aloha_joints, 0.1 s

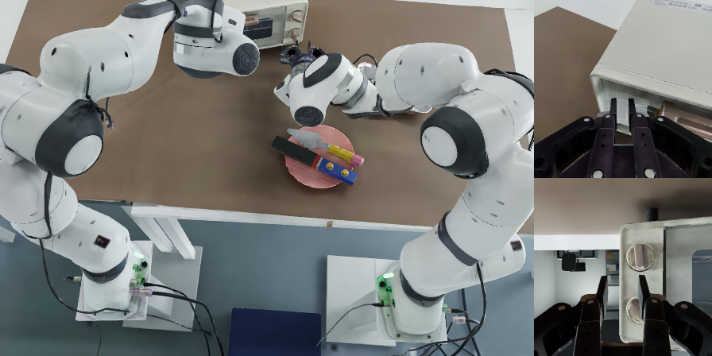R joints 13 17 22 -122 -124 139 -41, 621 -68 102, 92 3 -38, -2 100 2, 32. L joints -23 2 -13 -126 74 128 -118, 592 227 164, 68 46 -57, 57 -82 2, 15. Camera -223 -1 1111, 38 1 -92, 7 -100 2
[-0.410, 0.033, -0.219, -2.207, 1.291, 2.243, -2.066, 0.18, 0.222, 0.295, 0.391, -2.128, -2.167, 2.423, -0.718, 0.36]

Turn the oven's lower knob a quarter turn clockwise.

[-0.411, 0.057, -0.223, -2.189, 1.280, 2.235, -2.053, 0.18, 0.251, 0.374, 0.396, -2.067, -2.168, 2.366, -0.727, 0.37]
